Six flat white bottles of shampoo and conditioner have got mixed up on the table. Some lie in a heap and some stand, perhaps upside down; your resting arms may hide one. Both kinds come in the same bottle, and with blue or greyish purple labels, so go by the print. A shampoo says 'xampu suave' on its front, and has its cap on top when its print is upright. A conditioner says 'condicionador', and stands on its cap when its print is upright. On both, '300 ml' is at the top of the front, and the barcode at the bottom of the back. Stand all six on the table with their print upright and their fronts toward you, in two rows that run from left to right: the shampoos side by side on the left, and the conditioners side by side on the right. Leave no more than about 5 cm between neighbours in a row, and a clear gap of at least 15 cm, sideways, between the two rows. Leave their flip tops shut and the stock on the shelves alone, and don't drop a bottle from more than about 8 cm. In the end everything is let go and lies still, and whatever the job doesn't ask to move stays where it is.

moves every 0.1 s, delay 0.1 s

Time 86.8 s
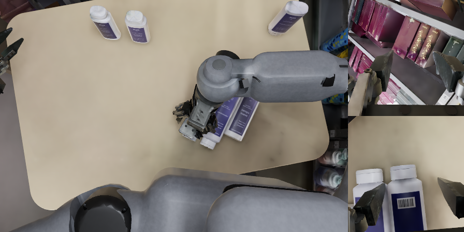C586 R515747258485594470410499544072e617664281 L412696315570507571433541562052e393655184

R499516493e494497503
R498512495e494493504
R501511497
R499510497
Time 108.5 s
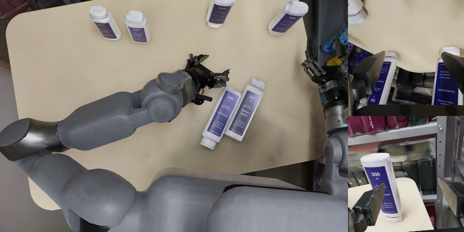C586 R602716316494524597600504505073e606718154 L537738304553575540423522560073e414705248

L499499482487506506500e499469539
L498499482487504508500
L498500480487504509500
L501500477486504510500e515472542
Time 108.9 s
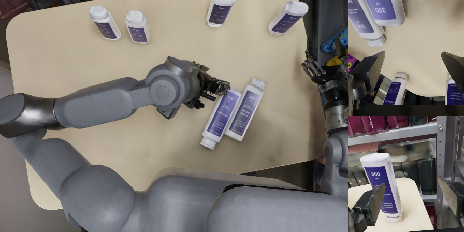C586 R602716316494524597600504505073e606718154 L537738293548586519426528561073e416695263

L499501476485504512500e518464546
L497502472486503516500
L496505466485501519500
L497508459487498520500
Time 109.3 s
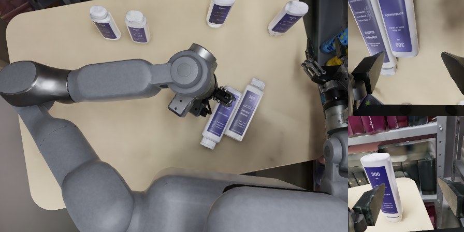C586 R602716316494524597600504505073e606718154 L536739280530595495423527558073e426684280

L496510457491494521500e549448547
L493512460495494520500e550452539
L493513467499494518500
L495511475500495513500
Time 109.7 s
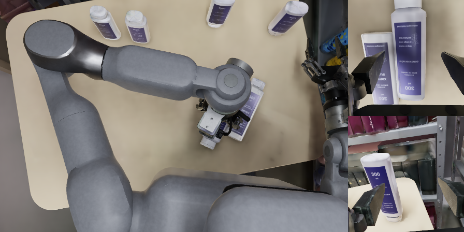C586 R602716316494524597600504505073e606718154 L535742262504599484413511548073e445669296

L497508480500497510500e533479513
L497504492500498505500e518482508
hold
hold
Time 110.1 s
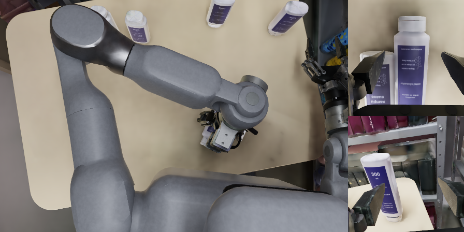C586 R602716316494524597600504505073e606718154 L533745255493599484411501545073e456663301

hold
hold
L500511498
L499521497501499501500
L497521495e509490503
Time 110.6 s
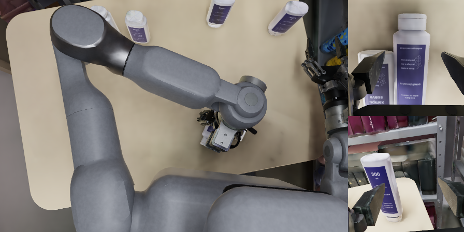C586 R602716316494524597600504505073e606718154 L534746256494599485411501545073e456663301

L499516495e510481505
L497512501
L498511499
L499510498e510484503
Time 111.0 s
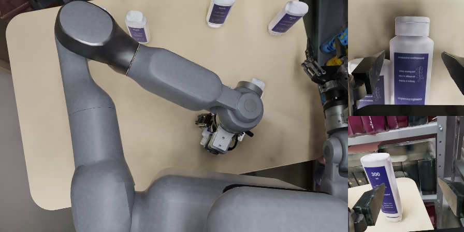C586 R602716316494524597600504505073e606718154 L532754254493599485410500544073e459660302

L500511497e512480504
L498510502
L498510499
L496506501500501501500
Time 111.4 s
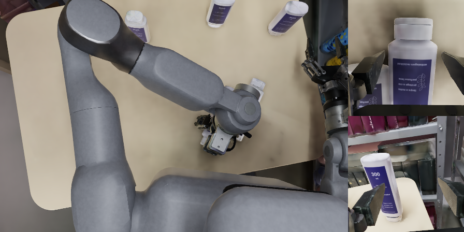C586 R602716316494524597600504505073e606718154 L532758254493599485410500544073e461655303

L493503502500503501500e501488501
L492501505500506500500e500483501
L490500506500509500500
L493500505500508500500
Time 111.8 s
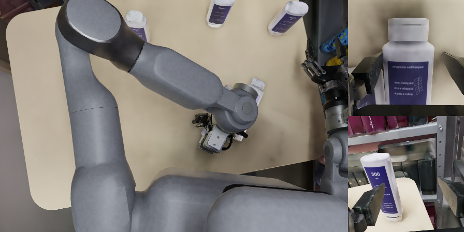C586 R602716316494524597600504505073e606718154 L530759255491599485413500550073e461652303

L496500504500505500500
L504500509
L509500514
L516500524e511493502
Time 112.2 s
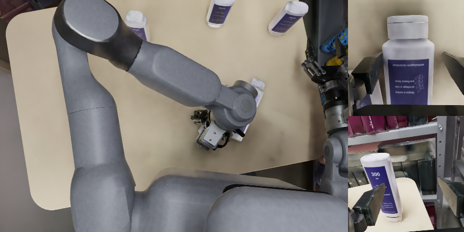C586 R602716316494524597600504505073e606718154 L529759257490598485417500555073e461651303

L520500529e513494502
L518500528
L514500522
L507500512501499500460
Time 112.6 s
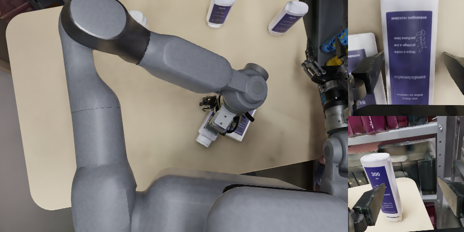C586 R602716316494524597600504505073e606718154 L536759267490598485417500555073e464649303

L503500505501499500460
L500500500500500500460
L500500500500500501460
L500500500500500501460
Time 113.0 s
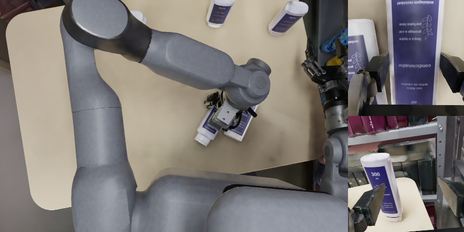C586 R602716316494524597600504505073e606718154 L537759269491599486416500554058e465649303

L500500500500500500460
hold
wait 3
L500491500
L500482500
